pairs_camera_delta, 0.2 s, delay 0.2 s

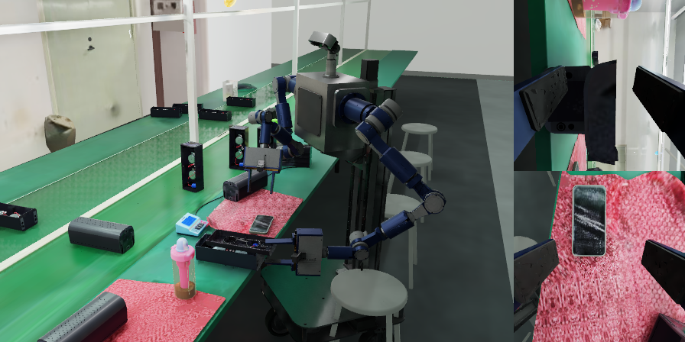R 14 78 1999, -9 99 -7, -98 -7 21, 86. L 41 267 1619, -100 -1 1, 1 -94 -34, 66. Camera 884, 0 -94 -34

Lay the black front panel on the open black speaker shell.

R: grip=+1 | L: position x=+54 y=-12 z=-14 rotation rx=-0.1 ry=+0.2 rz=-0.1 grip=+1
